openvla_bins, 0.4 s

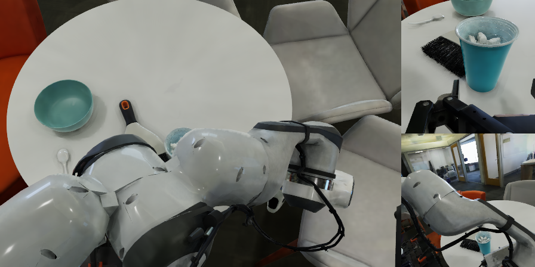R 33 71 912, -85 -17 49, 41 -81 43, 87. Camera 928, 1 -46 -89

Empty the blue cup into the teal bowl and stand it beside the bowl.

94 123 148 128 128 128 255
